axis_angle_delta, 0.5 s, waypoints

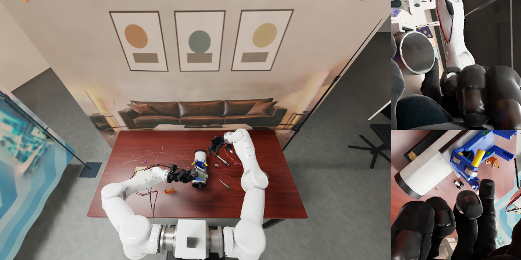R 515 -120 287, -85 22 -48, -51 -58 63, 32, tips -55 -133 168, -28 -171 163, -30 -151 102, -14 -149 95, -3 -130 70. L 394 10 298, 59 -80 -13, -62 -55 56, 42, tips -33 126 204, -16 173 194, -1 133 118, 2 131 100, 14 126 83. Camera -71 -30 1282, 63 4 -77, 4 -100 -2

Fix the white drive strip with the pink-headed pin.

right position: 4.4 -10.3 -4.4; rotation: -0.49 -0.86 -0.14 24.8; gripper: 3.5; thumb: 0.1 0.0 0.0; index: 0.1 0.1 0.0; little: 0.0 0.0 0.0
left position: 0.0 0.0 0.0; rotation: 0.29 0.34 0.89 0.1; gripper: 2.8; thumb: 0.0 0.0 0.0; index: -0.1 0.1 0.0; ring: 0.0 0.0 0.0; little: 0.0 0.0 0.0
